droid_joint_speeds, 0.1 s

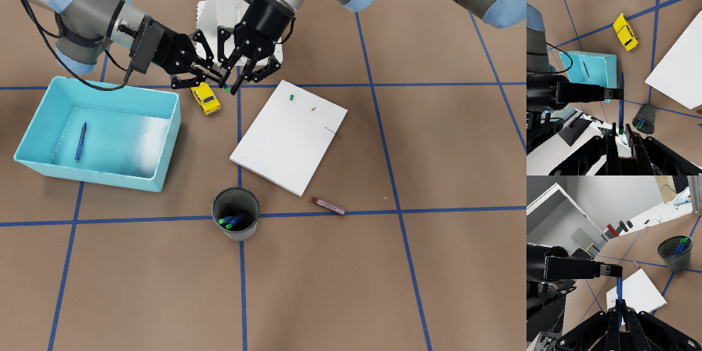R joints 26 -72 103 -17 101 60, 362 -46 228, 21 84 -49, 55 -52 -65, 9. L joints -22 -125 -113 -117 -83 106, 415 -25 271, 47 -53 -71, 21 85 -49, 24. Camera 847 -9 802, -41 7 -91, 6 100 5

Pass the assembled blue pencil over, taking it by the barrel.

[0.00, 0.00, 0.00, 0.00, 0.00, 0.00, 1.00, -0.13, -0.07, 0.06, 0.11, -0.43, 0.02, 0.72]
